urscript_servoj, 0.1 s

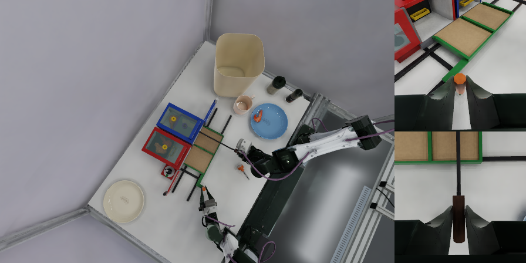R joints 55 87 53 -21 35 38, 268 -65 100, 75 5 -66, 8 -100 1, 18. L joints -6 102 11 81 38 6, 319 172 63, 71 -68 -14, -69 -72 0, 16. Camera 405 95 986, 10 -15 -98, -84 -54 0
servoj([0.9560, 1.5213, 0.9283, -0.3639, 0.6122, 0.6674]) # right
rq_move(202) # right
servoj([-0.1030, 1.7782, 0.1890, 1.4108, 0.6587, 0.1041]) # left
rq_move(207) # left

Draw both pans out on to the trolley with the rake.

servoj([0.9533, 1.5392, 0.9465, -0.3613, 0.5987, 0.6640]) # right
rq_move(255) # right
servoj([-0.1026, 1.7742, 0.1913, 1.3830, 0.6556, 0.1095]) # left
rq_move(228) # left
